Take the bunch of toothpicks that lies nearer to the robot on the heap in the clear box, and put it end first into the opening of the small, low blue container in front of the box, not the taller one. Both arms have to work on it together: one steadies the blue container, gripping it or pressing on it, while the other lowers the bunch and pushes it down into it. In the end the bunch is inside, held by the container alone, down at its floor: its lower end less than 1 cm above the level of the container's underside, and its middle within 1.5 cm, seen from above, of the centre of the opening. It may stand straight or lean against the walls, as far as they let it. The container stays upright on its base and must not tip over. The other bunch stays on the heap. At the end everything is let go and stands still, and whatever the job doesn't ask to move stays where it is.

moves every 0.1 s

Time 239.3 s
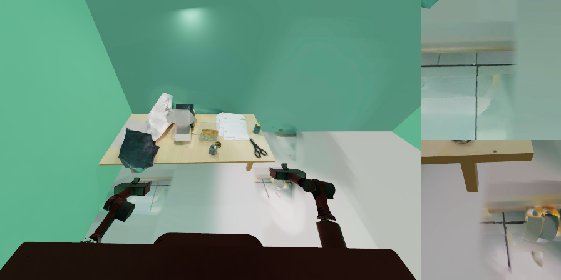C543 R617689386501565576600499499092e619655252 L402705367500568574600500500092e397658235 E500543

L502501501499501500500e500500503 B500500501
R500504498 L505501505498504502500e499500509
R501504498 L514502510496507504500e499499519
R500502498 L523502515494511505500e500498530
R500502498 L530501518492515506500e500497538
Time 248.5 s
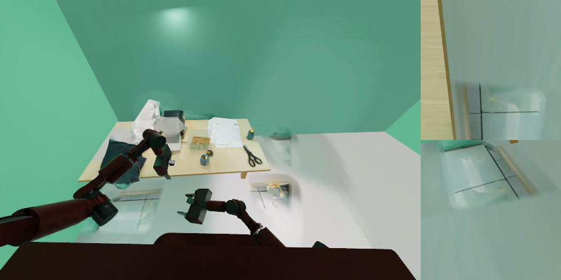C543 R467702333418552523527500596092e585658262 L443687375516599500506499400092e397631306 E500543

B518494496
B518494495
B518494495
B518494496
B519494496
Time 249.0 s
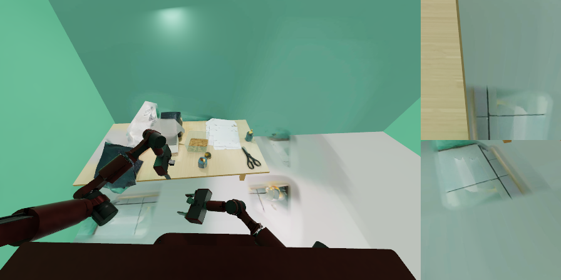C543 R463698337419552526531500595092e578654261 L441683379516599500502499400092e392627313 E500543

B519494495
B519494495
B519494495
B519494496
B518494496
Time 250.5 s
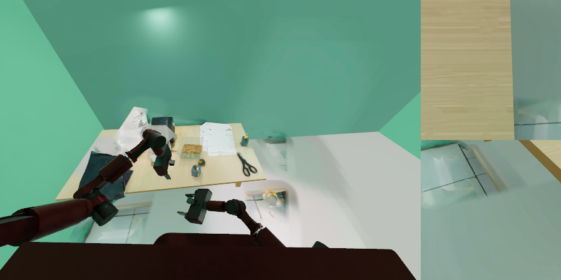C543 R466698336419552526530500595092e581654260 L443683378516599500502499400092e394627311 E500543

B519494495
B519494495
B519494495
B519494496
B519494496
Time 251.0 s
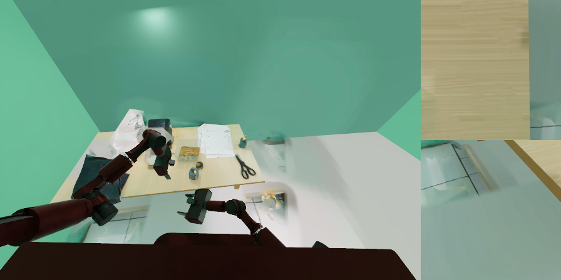C543 R464698335419552526530500595092e580654260 L441683377516599500503499400092e393627310 E500543

B518494496
B518493495
B518493495
B519494495
B519494495
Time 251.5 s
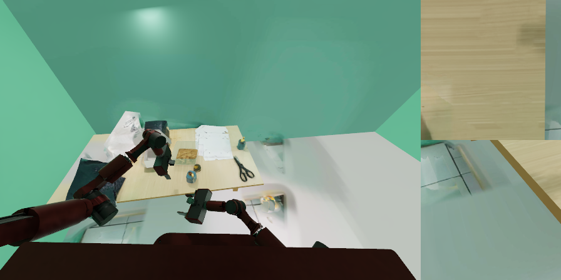C543 R463700334419552525530500596092e579656259 L441685376516599500503499400092e392629309 E500543

B519494496
B519494496
B519494496
B518494495
B518494495
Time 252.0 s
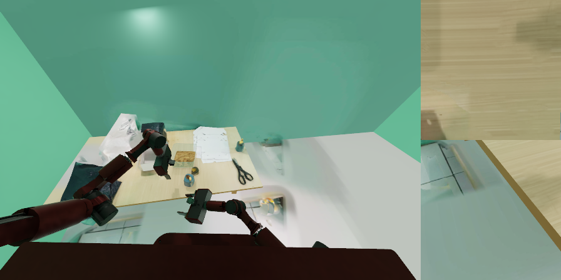C544 R464701331419552527531500595092e579657255 L442686374516599500502499400092e393630307 E500543

B518494495
B519494495
B519494496
B519494496
B519494496
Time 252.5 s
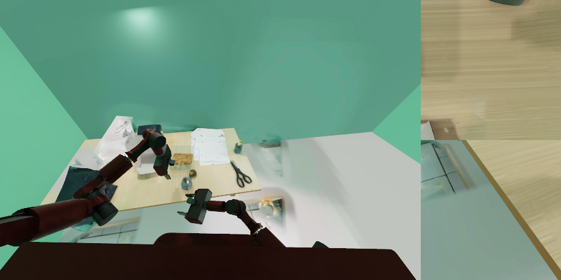C543 R466698334419552526531500595092e581654258 L444683376516599500502499400092e395627309 E500543

B519494495
B519494495
B519494495
B518494495
B518494496
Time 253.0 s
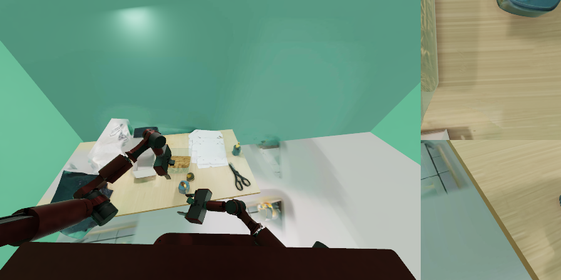C543 R464697333419552526531500595092e579653257 L442682376516599500502499400092e393626309 E500543

B518494496
B518494496
B519494495
B519494495
B519494496
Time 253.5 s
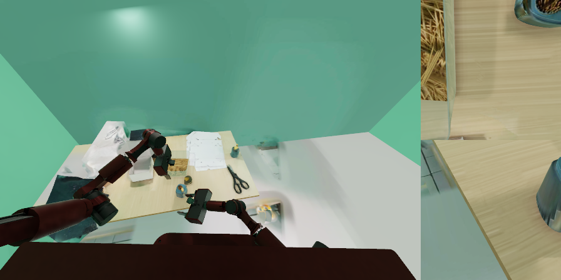C544 R465700334419552526530500595092e581656259 L443685376516599500503499400092e394629309 E500543

B519494496
B519494496
B519494495
B519494495
B518494495
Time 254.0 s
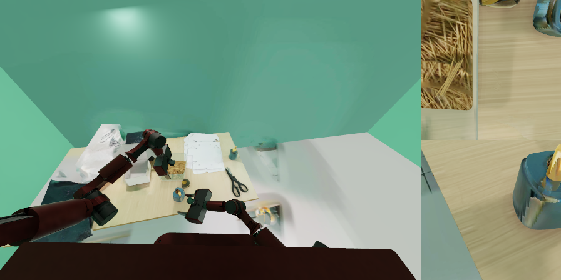C543 R465697334419552527531500595092e579654257 L443682376516599500502499400092e393626310 E500543

B518494495
B518494496
B519494496
B519494496
B519494495
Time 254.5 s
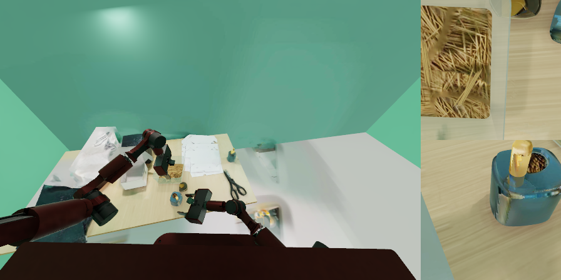C543 R464699336419552526530500595092e580655260 L442684378516599500503499400092e393628311 E500543

B519494495
B519494495
B519494495
B514495497
B509497498
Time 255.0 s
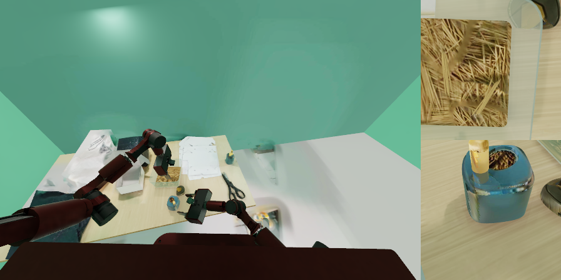C543 R462698336419552526530500595092e577654261 L439683378516599500503499400092e391627311 E500543

hold
hold
hold
hold
R496504501 L496504499499505502460
R492509503 L492508498497510503460
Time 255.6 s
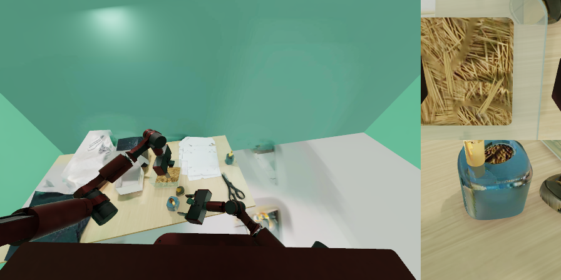C543 R461700336419553525530500596092e577654261 L438684378514599498498498400060e390626312 E500543

R490508503 L492508499497510504460
R491508503500499500495 L492508499498510504464
R490509503500499500495 L492509499498511504482
R491508503 L492509499498510504500
R490507503 L492508499497510504500
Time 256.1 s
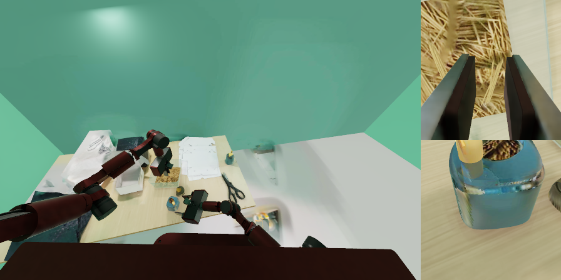C543 R456705337419553524529500596087e571652264 L433689377505600492478493403015e391622315 E500543

R489508504 L491509498497512504500
R489506503 L493508499498510504500
R490505503 L493509499498508503500
R490504503 L494510499498508503500
R490503503 L494510499498508503500
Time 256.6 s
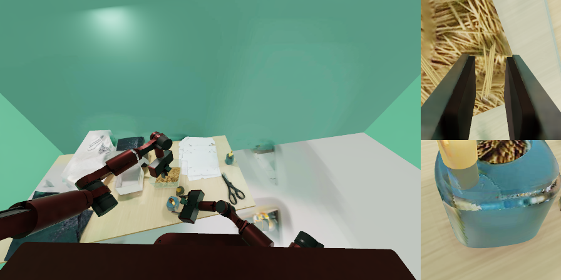C543 R451708339419553524529500596087e565649267 L429694376497599487462487408015e392619317 E500543

R492503502 L496508499499506502500
R495502501 L497508500
R496501501 L498509500
R496500501 L499508500
R497500501 L499507499
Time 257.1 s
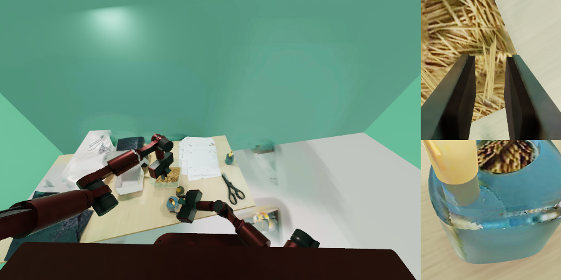C543 R449709340419553524529500596087e562648268 L428698377496599487459486410015e393619318 E500543

R497501501 L499507499
R497501501 L499507500
R498500501 L499506500500501500500
R498500501 L500505500
L499504500
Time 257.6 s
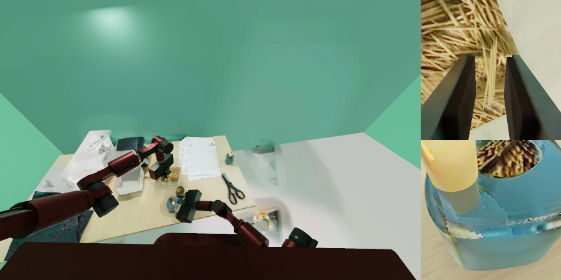C543 R447709340419553524528500596087e561647268 L427701377496599487458486410015e393620317 E500543

R498500500 L499504500
L500504499
R498500501 L500503500
L500503500
L500503500
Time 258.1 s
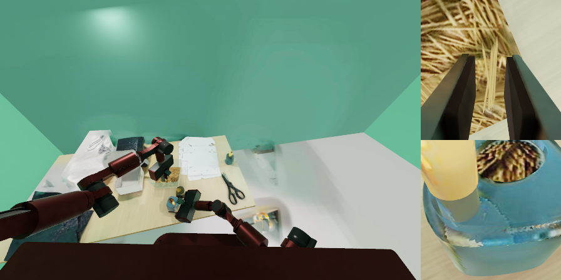C543 R447710340419553524528500596087e560646269 L427703376496599487458486410015e394620317 E500543

R499500500 L500503500
R498500501 L500503500
L499503500
L500502500
R499501500 L500502500
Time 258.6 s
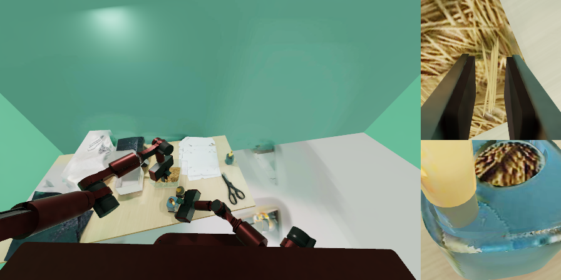C543 R446710340419553524528500596087e559646269 L427704376496599487458486410015e394620317 E500543

L500503500
R499500500 L499503499
R499500500 L499503499
R499500500500500501460
R499500500500500501460
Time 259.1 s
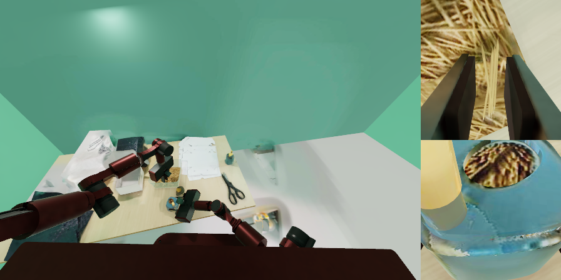C543 R446710340418552524528500596061e559646269 L427705376496599487458486410015e394620317 E500543

R500500500500500500460
R500500500500500500460
R500500500500500500460
R500500500500500500460
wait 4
L500504500499501501500
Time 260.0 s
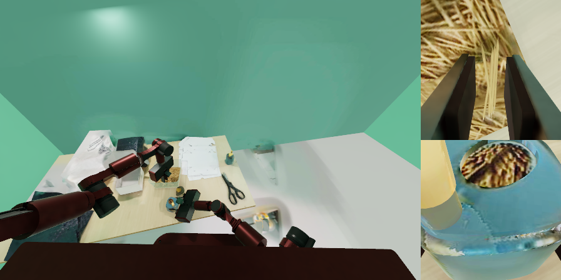C543 R446710340418552524528500596058e558646269 L426706376495599487458486410015e394620317 E500543

L500507499
L501506499
L500506499
L500506499
L500505499
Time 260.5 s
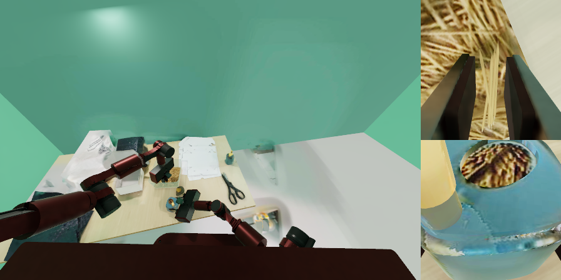C543 R446710340418552524528500596058e558646269 L426709376495599486458485411015e396620317 E500543

L500505499
L500505499
L500504500
L500503500
L500503499
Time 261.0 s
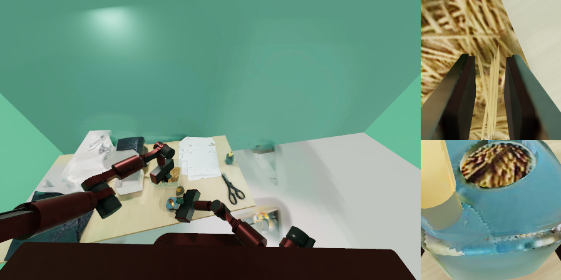C543 R446710340418552524528500596058e558646269 L426711375495599486458485411015e397621317 E500543

L500503499
L500502500
L500502500
L500503500
L500503500
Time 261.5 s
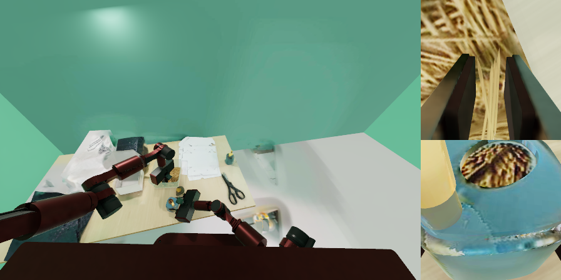C543 R446710340418552524528500596058e558646269 L426712375495599486458485411015e397621317 E500543

L500502500
L500503500
L500502500
L500502500
L501502500
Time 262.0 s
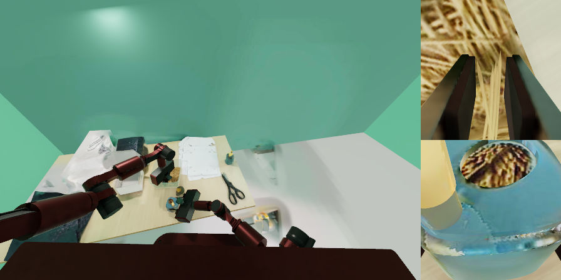C543 R446710340418552524528500596058e558646269 L426714375495599486458485411015e398621317 E500543

L500502500
L500501500500501501484
L500501500500500501484
L500500500500500500493
L500500500500500500493
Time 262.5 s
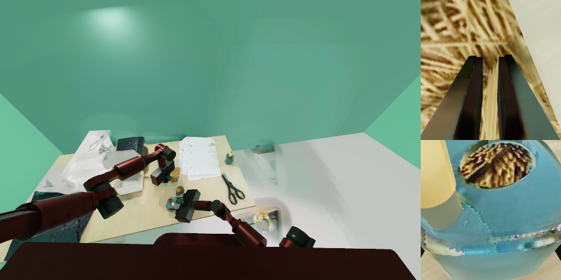C543 R446710340418552524528500596058e558646269 L426714375494599486457485411008e398621317 E500543

L500500500500500500493
hold
L500494500500499499493
L501488500
L500487499501498499493
L501487499
L499487498500498500493
